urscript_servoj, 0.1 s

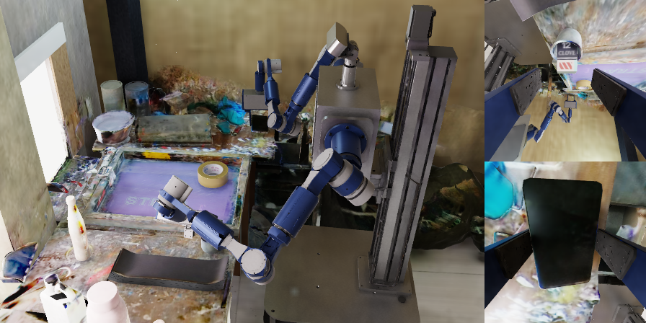R joints -63 100 157 -116 -33 104 5, 327 -590 151, 1 -18 -98, -99 -10 1, 76. L joints -132 -46 131 -94 -100 86 -116, 408 283 291, -17 -68 -72, 98 -18 -6, 68. Camera 110 1492 1367, 12 -82 -56, -99 -14 0
servoj([-1.1034, 1.7468, 2.7374, -2.0254, -0.5837, 1.8211, 0.0947]) # right
rq_move(30) # right
servoj([-2.2984, -0.7976, 2.2856, -1.6384, -1.7372, 1.4997, -2.0194]) # left
rq_move(53) # left

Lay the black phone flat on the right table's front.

servoj([-1.1725, 1.7050, 2.6851, -2.0196, -0.5129, 1.8739, 0.1555]) # right
rq_move(93) # right
servoj([-2.2938, -0.7938, 2.2901, -1.6496, -1.7323, 1.4943, -2.0300]) # left
